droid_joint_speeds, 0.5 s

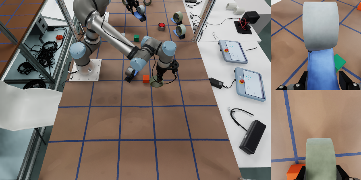R joints 60 -67 91 -111 -89 -26, 591 -563 142, -7 3 -100, -8 -100 -3, 49. L joints -80 -77 -142 -29 51 53, 434 142 206, 40 -56 -72, -79 -62 4, 54. Camera 430 -1154 989, -1 50 -86, 100 0 -1

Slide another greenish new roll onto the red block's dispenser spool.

[0.37, -0.07, -0.07, 0.18, 0.14, 0.72, 0.90, 0.00, 0.00, 0.00, 0.00, 0.00, 0.00, 0.85]
